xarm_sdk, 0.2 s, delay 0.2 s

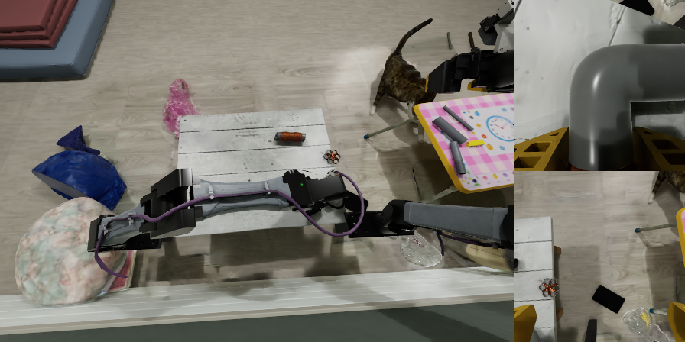R 275 -444 309, 48 -1 -88, -1 -100 1, 93. L 98 -193 19, 18 -45 -88, -91 -41 3, 43. Camera -24 14 615, 34 -4 -94, -5 -100 2
right.set_servo_cartesian([275.0, -444.2, 309.4, 179.5, -28.5, -0.6])
right.set_gripper_position(850)
left.set_servo_cartesian([98.2, -192.6, 19.0, 178.3, -28.9, -65.0])
left.set_gripper_position(393)

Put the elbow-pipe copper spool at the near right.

right.set_servo_cartesian([275.0, -444.2, 309.5, 179.5, -28.5, -0.6])
left.set_servo_cartesian([90.5, -201.8, 13.7, 176.9, -30.6, -66.3])
left.set_gripper_position(0)
